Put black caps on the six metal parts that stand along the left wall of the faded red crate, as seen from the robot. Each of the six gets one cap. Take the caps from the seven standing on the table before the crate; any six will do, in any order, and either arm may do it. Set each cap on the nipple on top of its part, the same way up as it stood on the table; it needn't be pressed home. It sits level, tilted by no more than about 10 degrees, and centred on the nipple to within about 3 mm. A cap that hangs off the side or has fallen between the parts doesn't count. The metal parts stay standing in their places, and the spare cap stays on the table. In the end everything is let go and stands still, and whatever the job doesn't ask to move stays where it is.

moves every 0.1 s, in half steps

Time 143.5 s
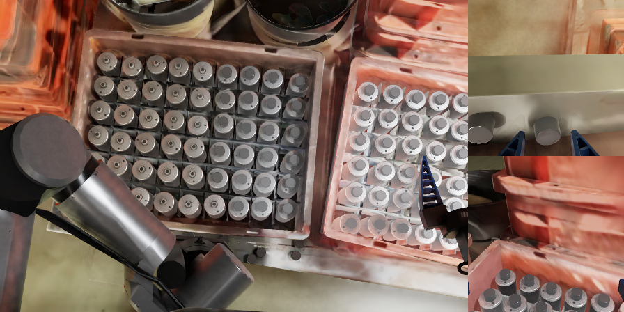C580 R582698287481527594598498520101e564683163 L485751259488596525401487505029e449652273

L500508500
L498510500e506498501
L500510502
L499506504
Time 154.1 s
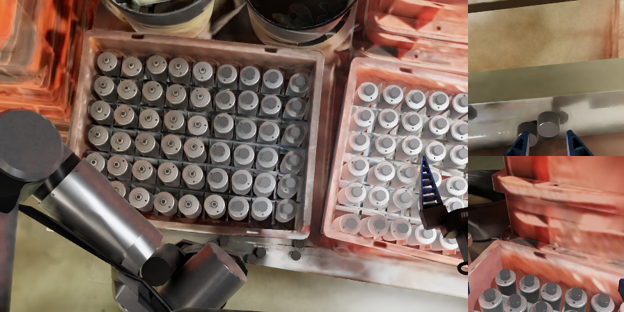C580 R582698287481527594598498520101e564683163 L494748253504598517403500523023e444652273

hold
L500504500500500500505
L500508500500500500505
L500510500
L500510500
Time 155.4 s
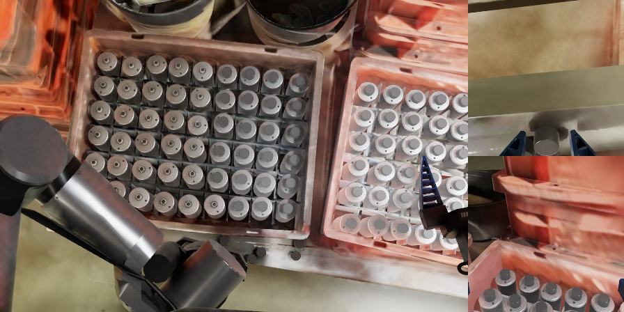C580 R582698287481527594598498520101e564683163 L494753254504598518403500523028e443654272

L502508500
L500506500
L501504504e492514494
L502502508504500499500e492514494
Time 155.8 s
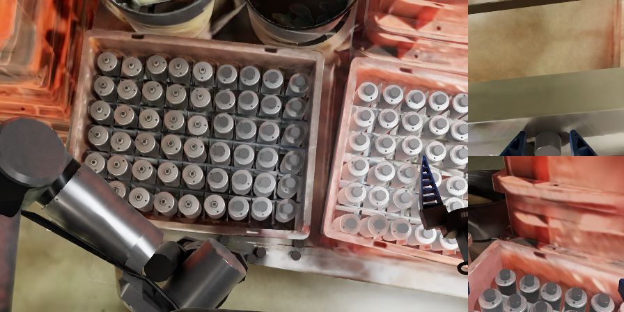C580 R582698287481527594598498520101e564683163 L495754255505598518403500524028e443656271

L502500510
L501500506
hold
hold
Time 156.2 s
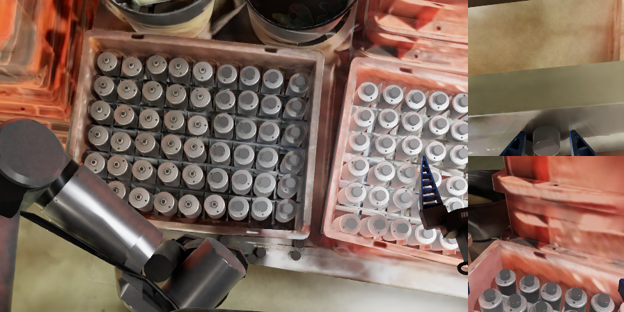C580 R582698287481527594598498520101e564683163 L495754256505598519403500523028e442656271

hold
hold
L502500501502500500472
L502500500502500500472
L500500500500500500486
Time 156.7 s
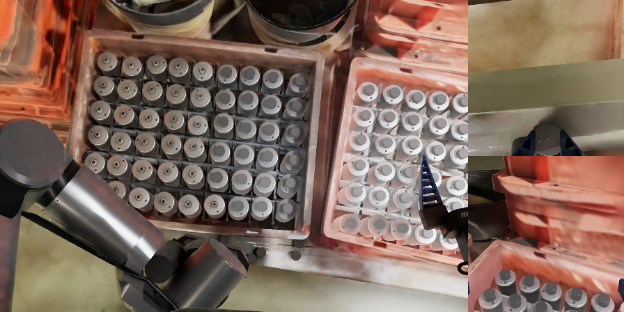C580 R582698287481527594598498520101e564683163 L495754256505598520403500523014e443656271

L498500499500500502486
L498500499500500502486
L499468496
L499436494
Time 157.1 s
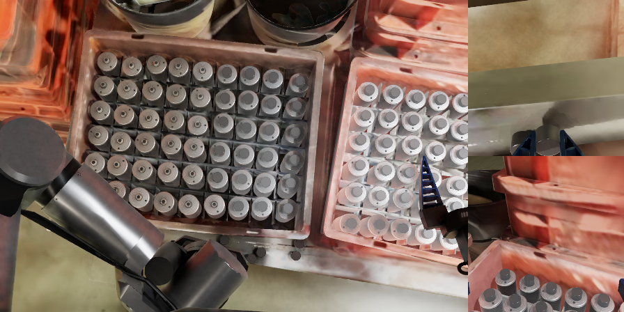C580 R582698287481527594598498520101e564683163 L495750255504598520403499524014e443654272

L487426497498484499490
L473428498494468499490
L467430502494464499490e484432520
L469430501493466498490e488418519
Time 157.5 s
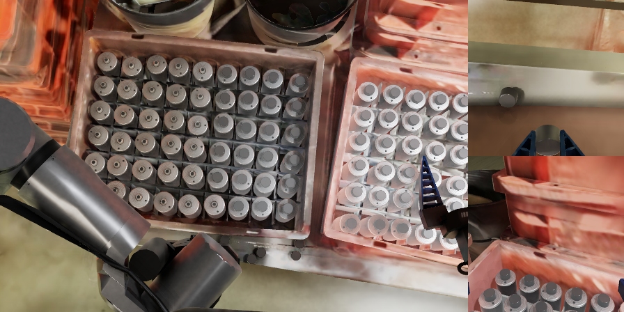C580 R582698287481527594598498520101e564683163 L489735254500599515400500501014e439644275

L468428506494468499490
L467428502494466499490
L463430527498464500490e464418503
L460432555502464501490e458400496
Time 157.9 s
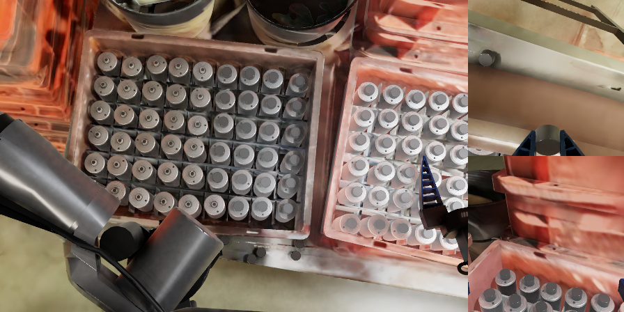C580 R582698287481527594598498520101e564683163 L482722255497599510402499479014e433631276

L478458544504480501490
L495488515
hold
hold
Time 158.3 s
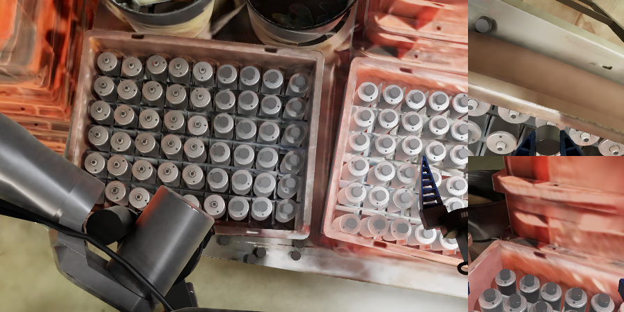C580 R582698287481527594598498520101e564683163 L479717261496599511405499470014e428624275

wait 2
L492506518502490500490e485504497
L462520565503464497490e443516485
L410538612504436499490e399526467
L356548627507422504490e383526450
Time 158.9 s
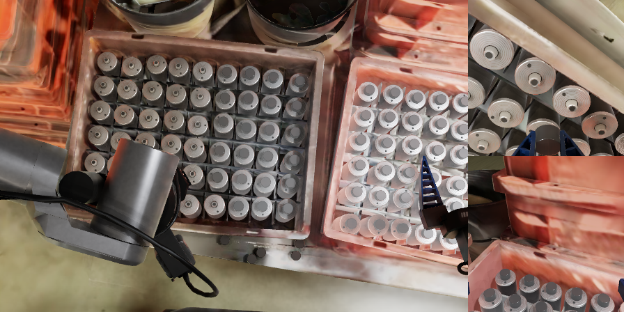C580 R582698287481527594598498520101e564683163 L467722277493599513419501442014e416626271

L331546602508428508490e396520445
L368532558504452509490e432512459
L441514520501482506490e473506482
L490504502
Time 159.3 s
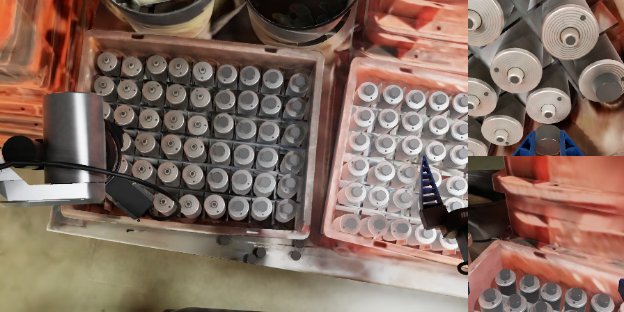C580 R582698287481527594598498520101e564683163 L446728288484598513438500422014e404629264

hold
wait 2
L500502500
L500506500
L500510500
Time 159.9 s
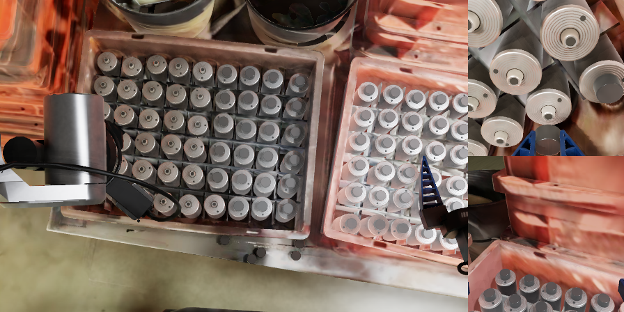C580 R582698287481527594598498520101e564683163 L446728288484598513438500422014e404629265

L500510500
L500510500e508488506
L500510500e510486508
L498508500
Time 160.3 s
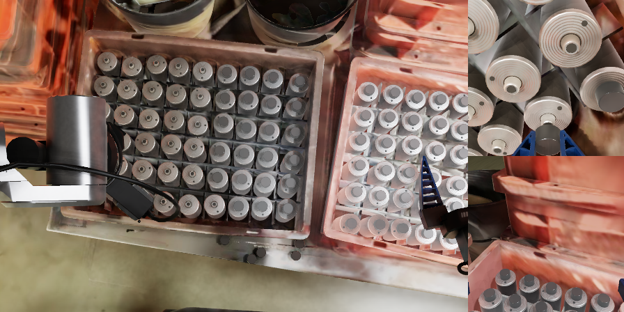C580 R582698287481527594598498520101e564683163 L446730288484598513438500422014e405628265

L500510500
L502510500
L500510498
L500510500
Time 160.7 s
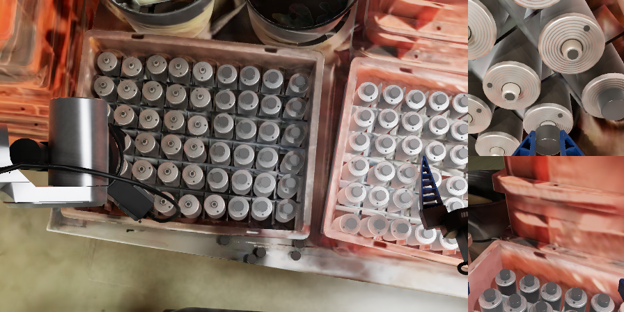C580 R582698287481527594598498520101e564683163 L446732288484598513438500422014e405629266

L500510500
L501508498
L500504498
hold
